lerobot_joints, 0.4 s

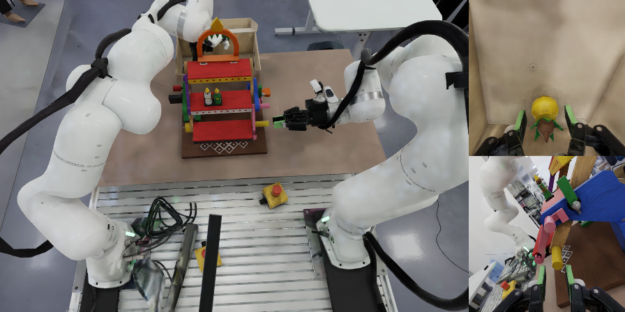R joints 7 -1 -14 -159 78 93 -126, 315 -194 120, -4 99 -14, 87 -4 -50, 32. L joints -41 47 20 -67 -7 109 54, 657 88 37, -4 17 -99, -97 -24 0, 58. Camera -193 -21 939, 43 -2 -90, -7 -100 -1
{"right_j1.pos": 6.5, "right_j2.pos": -1.3, "right_j3.pos": -14.4, "right_j4.pos": -159.1, "right_j5.pos": 78.3, "right_j6.pos": 93.2, "right_j7.pos": -126.5, "right_grip.pos": 39, "left_j1.pos": -40.7, "left_j2.pos": 47.5, "left_j3.pos": 20.0, "left_j4.pos": -67.4, "left_j5.pos": -7.0, "left_j6.pos": 108.8, "left_j7.pos": 53.7, "left_grip.pos": 70}

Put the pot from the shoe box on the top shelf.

{"right_j1.pos": 6.5, "right_j2.pos": -1.3, "right_j3.pos": -14.4, "right_j4.pos": -159.1, "right_j5.pos": 78.3, "right_j6.pos": 93.2, "right_j7.pos": -126.5, "right_grip.pos": 38, "left_j1.pos": -40.8, "left_j2.pos": 47.5, "left_j3.pos": 20.0, "left_j4.pos": -68.9, "left_j5.pos": -7.1, "left_j6.pos": 110.6, "left_j7.pos": 53.8, "left_grip.pos": 21}
